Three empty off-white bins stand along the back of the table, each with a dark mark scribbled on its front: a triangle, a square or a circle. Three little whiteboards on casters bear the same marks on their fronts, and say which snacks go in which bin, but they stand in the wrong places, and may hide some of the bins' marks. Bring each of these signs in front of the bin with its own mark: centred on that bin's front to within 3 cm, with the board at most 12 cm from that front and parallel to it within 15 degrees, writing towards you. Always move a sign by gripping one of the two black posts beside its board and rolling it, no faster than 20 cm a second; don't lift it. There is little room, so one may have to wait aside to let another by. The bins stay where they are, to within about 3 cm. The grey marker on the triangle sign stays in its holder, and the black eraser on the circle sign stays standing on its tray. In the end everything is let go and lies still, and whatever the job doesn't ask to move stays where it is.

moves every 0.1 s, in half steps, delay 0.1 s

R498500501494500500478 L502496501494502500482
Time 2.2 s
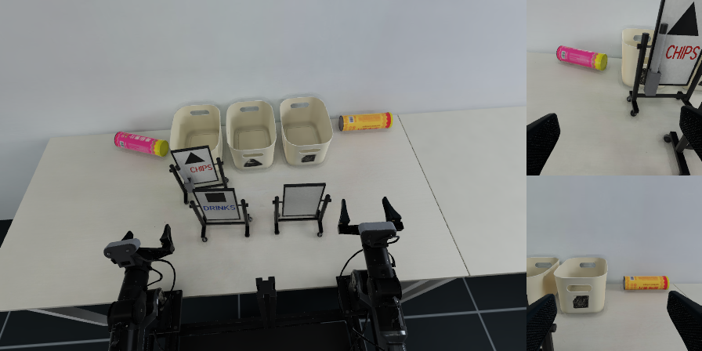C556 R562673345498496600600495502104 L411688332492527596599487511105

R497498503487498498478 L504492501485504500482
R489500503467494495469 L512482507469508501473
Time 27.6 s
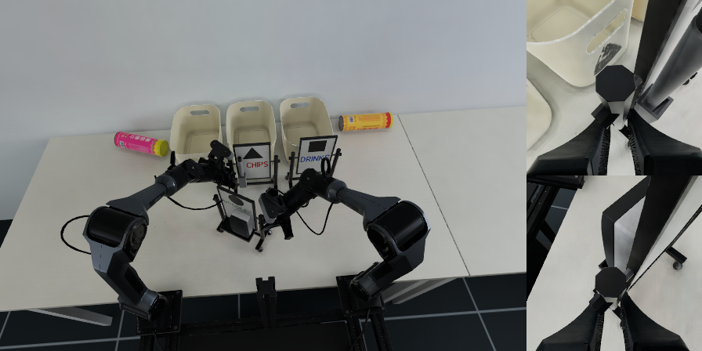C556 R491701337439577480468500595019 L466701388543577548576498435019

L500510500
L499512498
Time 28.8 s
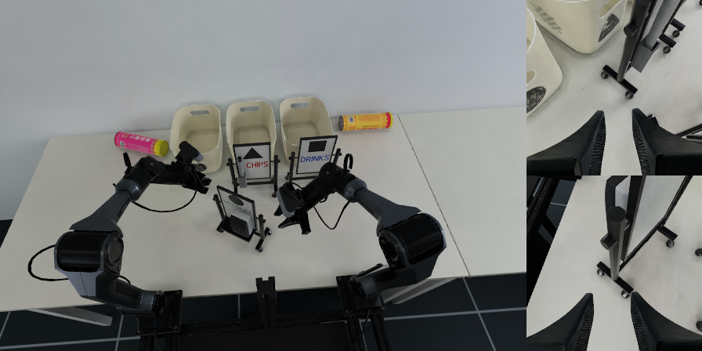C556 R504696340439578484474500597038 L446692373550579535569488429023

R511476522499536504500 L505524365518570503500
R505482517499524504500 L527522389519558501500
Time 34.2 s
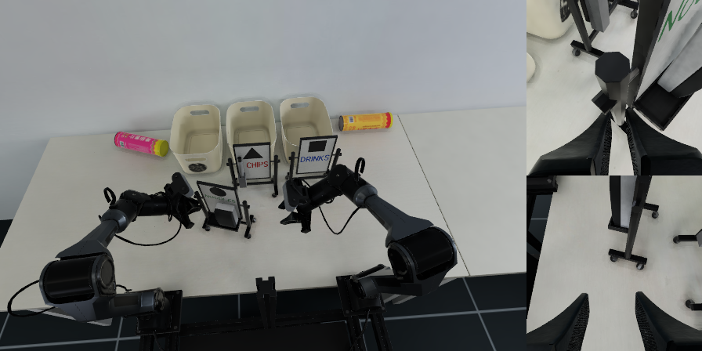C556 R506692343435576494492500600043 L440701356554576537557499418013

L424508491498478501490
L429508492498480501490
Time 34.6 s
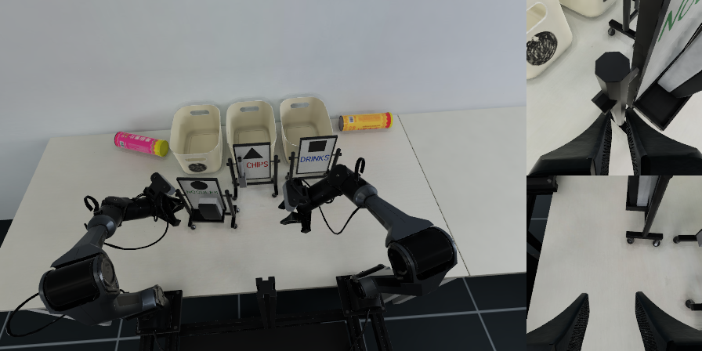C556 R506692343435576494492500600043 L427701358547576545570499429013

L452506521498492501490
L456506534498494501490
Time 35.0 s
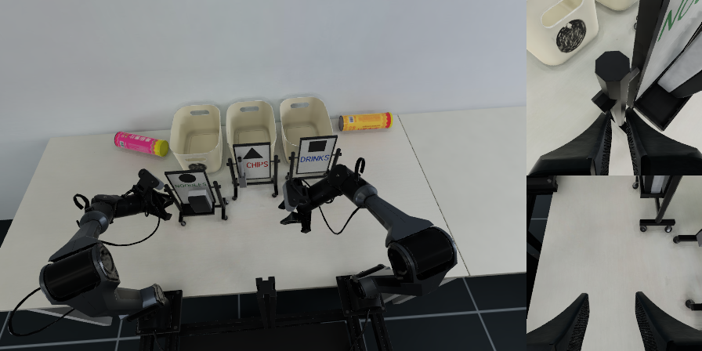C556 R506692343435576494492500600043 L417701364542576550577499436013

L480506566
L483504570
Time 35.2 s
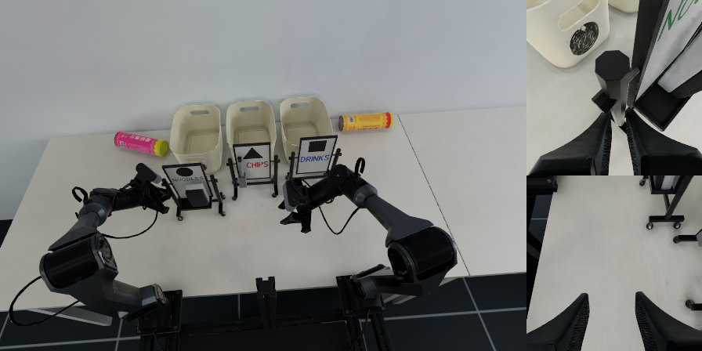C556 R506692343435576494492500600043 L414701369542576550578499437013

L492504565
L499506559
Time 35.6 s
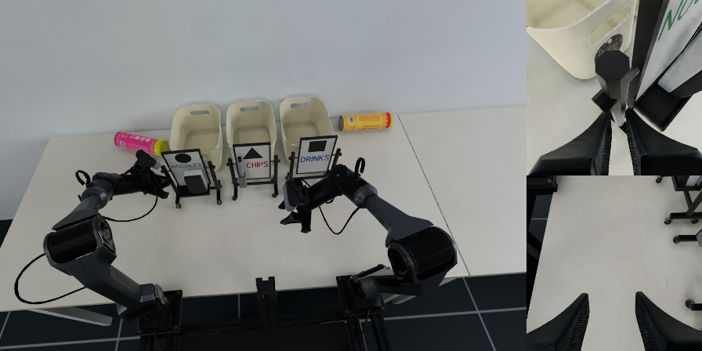C556 R506692343435576494492500600043 L412701381541576551578499438013

L505506509
L506506498499506502490
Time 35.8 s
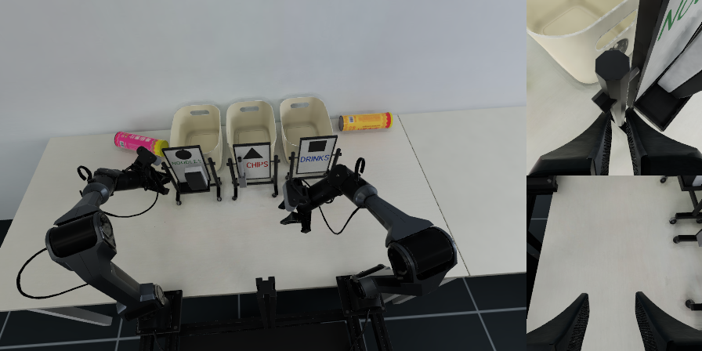C556 R506692343435576494492500600043 L412701384541576551579499438013

L507506494499506502514
L507506494499506502513
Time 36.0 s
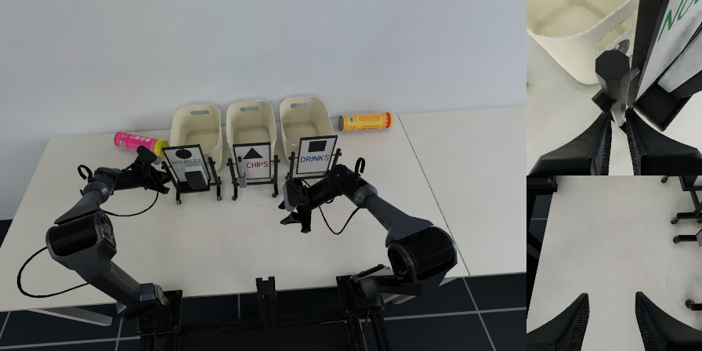C556 R506692343435576494492500600043 L412701384541576551579499438014

L507506494499506502510
L504504493
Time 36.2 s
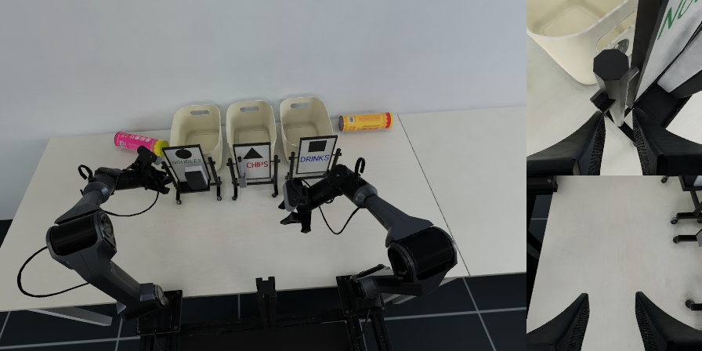C556 R506692343435576494492500600043 L412701384541576551578499438024

L502504493
L503502495
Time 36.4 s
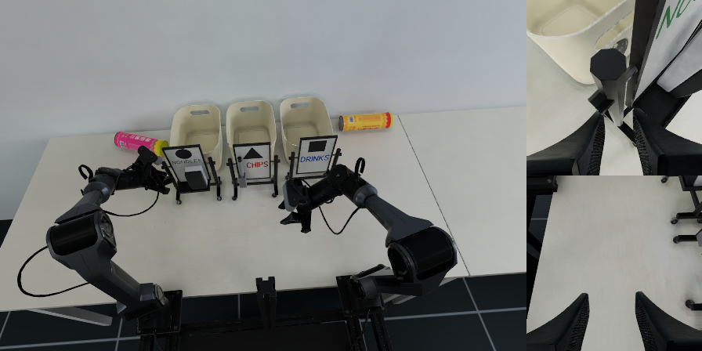C556 R506692343435576494492500600043 L412702384541576550578499438024

L499498490
L493492483
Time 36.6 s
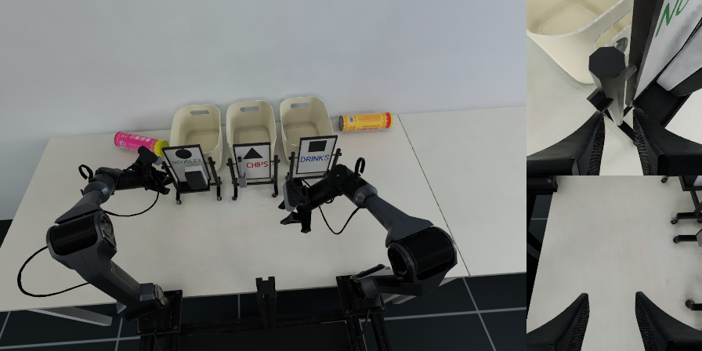C556 R506692343435576494492500600043 L412702384541576550578499437024

L478480467
L465466454
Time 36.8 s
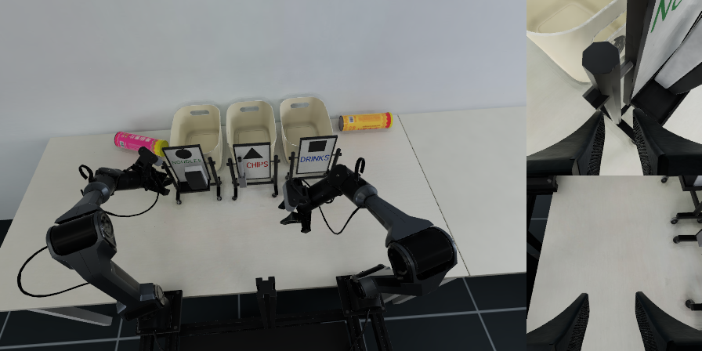C556 R506692343435576494492500600043 L412702383541577549577499437024

L457458448
L459458447501500498500
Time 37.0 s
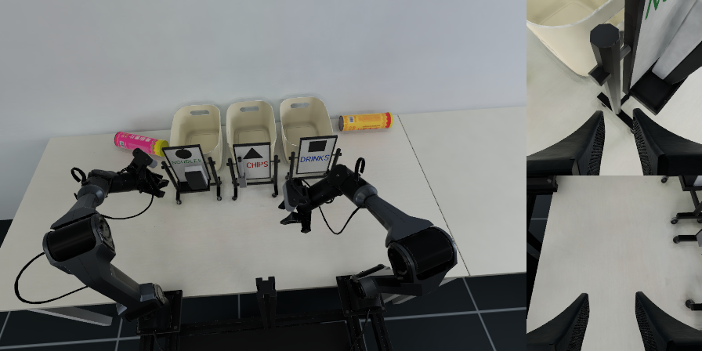C556 R506692343435576494492500600043 L408699379541577549577499437024

L469464451501500498519
L475466457503502497519
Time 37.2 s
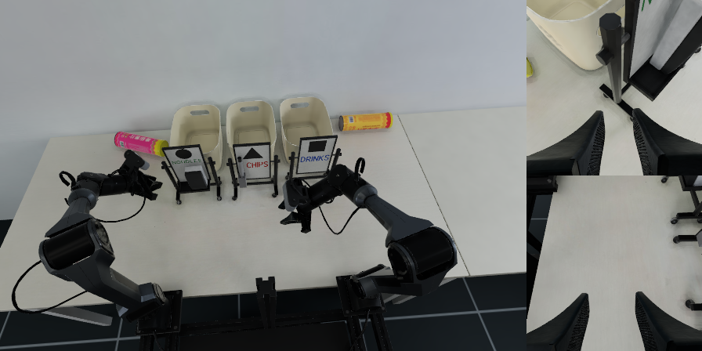C556 R506692343435576494492500600043 L405696376541576549578499437029

L485476471504502499509
L495486483
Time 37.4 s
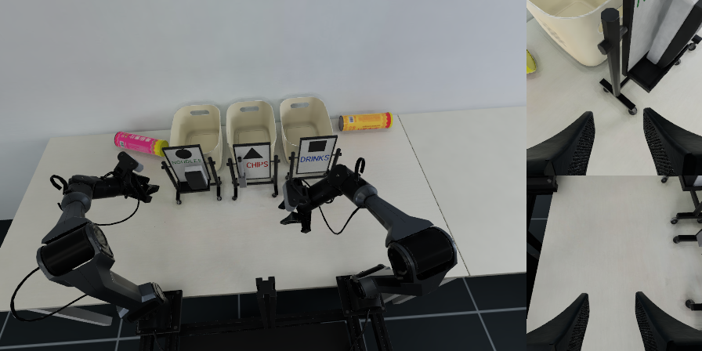C556 R506692343435576494492500600043 L403694373542576550578498437042

L500492492
L500492494
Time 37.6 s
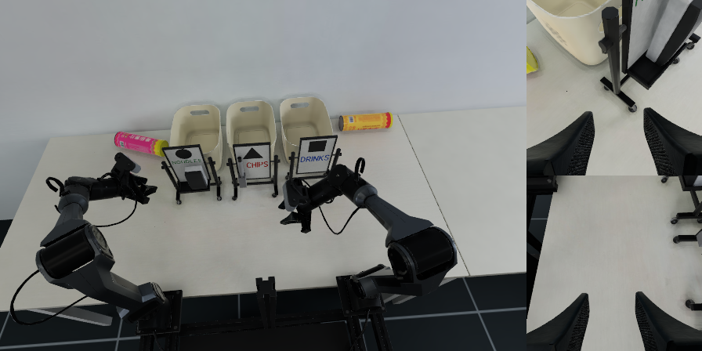C556 R506692343435576494492500600043 L402694372542576550578499437043

L501492496
L503492495
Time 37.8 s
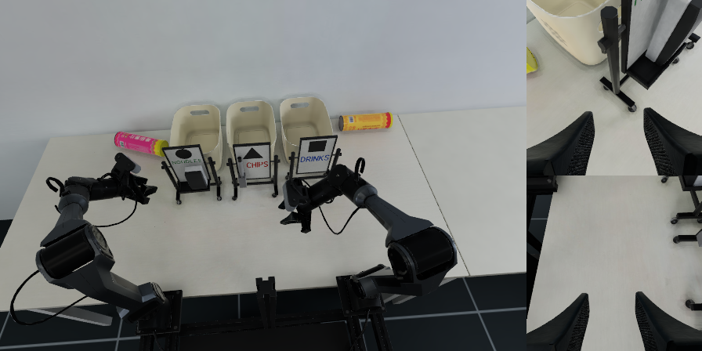C556 R506692343435576494492500600043 L402694372542576550577499437043

L501494496
L499496498
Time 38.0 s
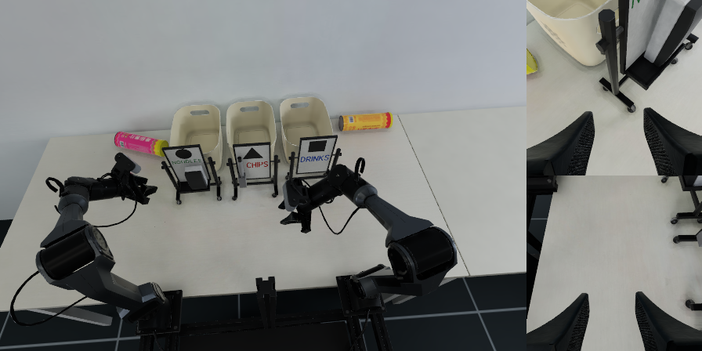C556 R506692343435576494492500600043 L402693371542575550577499436043

hold
hold
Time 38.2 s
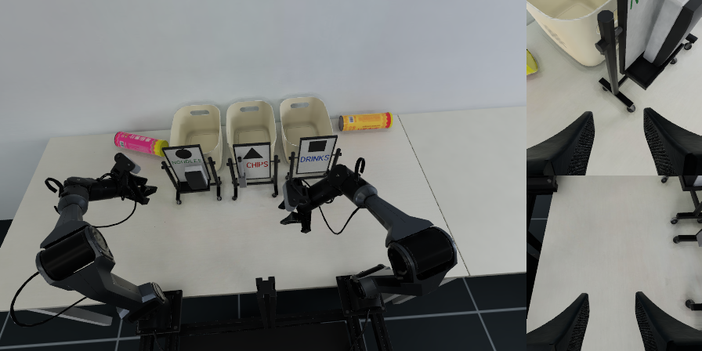C556 R506692343435576494492500600043 L402693371542575550577499436043

hold
hold
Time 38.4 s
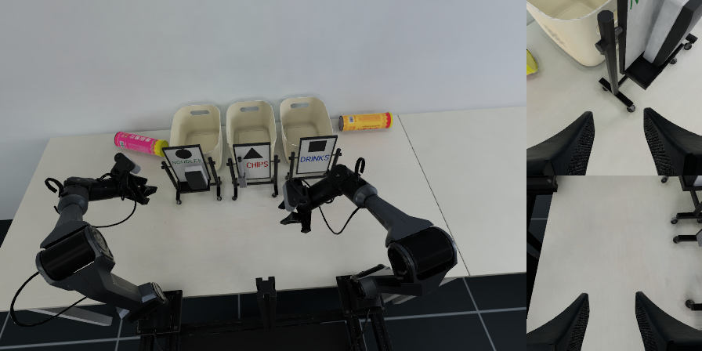C556 R506692343435576494492500600043 L402693371542575550577499436043

hold
hold
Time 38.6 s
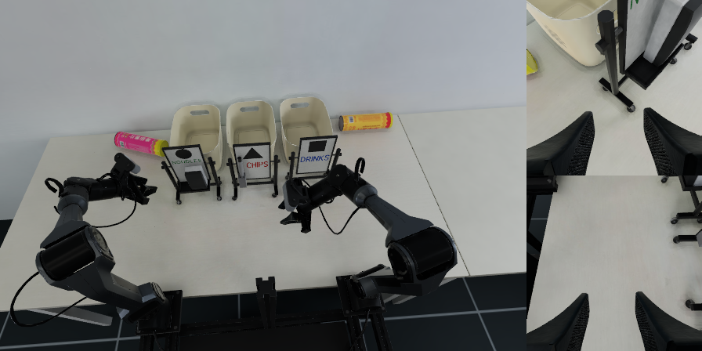C556 R506692343435576494492500600043 L402693371542575550577499436043

hold
hold
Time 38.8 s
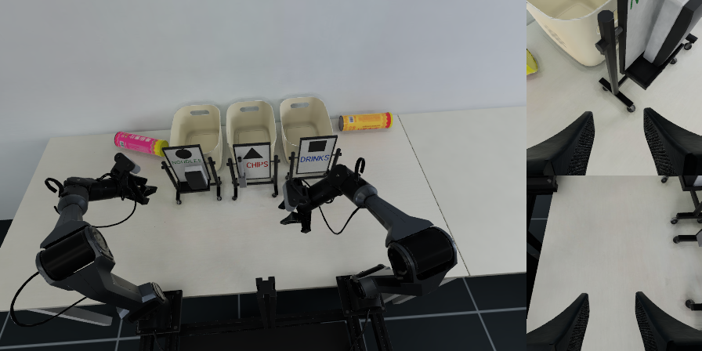C556 R506692343435576494492500600043 L402693371542575550577499436043

hold
hold
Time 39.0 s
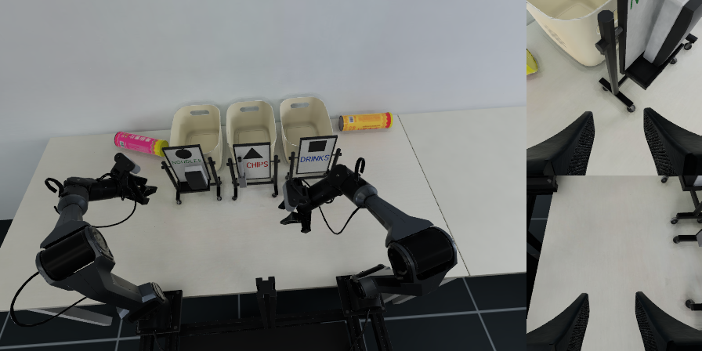C556 R506692343435576494492500600043 L402693371542575550577499436043

hold
hold
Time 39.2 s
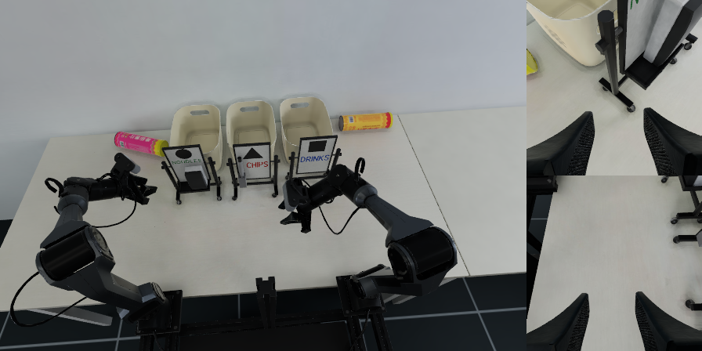C556 R506692343435576494492500600043 L402693371542575550577499436043

hold
hold
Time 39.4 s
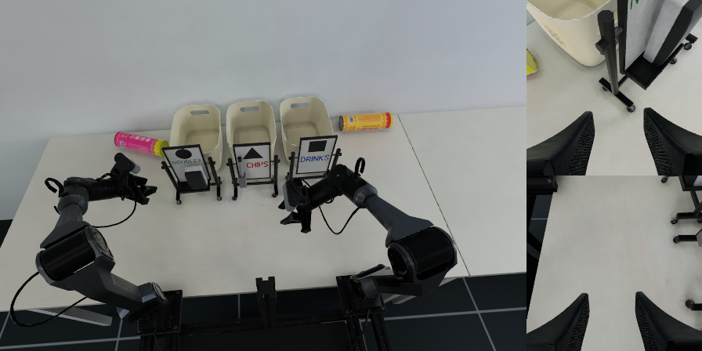C556 R506692343435576494492500600043 L402693371542575550577499436043

done
